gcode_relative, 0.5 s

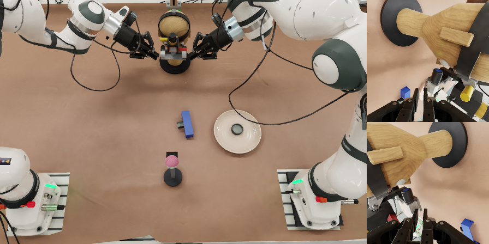R 498 -72 187, -17 79 -58, -29 -61 -74, 14. L 505 77 183, -25 -78 -58, 24 -62 74, 14. Camera -202 -9 1072, 42 -2 -91, -3 -100 1

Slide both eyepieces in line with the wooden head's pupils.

T1 G91 G1 X0.8 Y10.6 Z-0.1 A0.0 B0.0 C0.0 S13.4
T2 G91 G1 X-0.5 Y-10.5 Z0.1 A0.0 B0.0 C0.0 S13.1
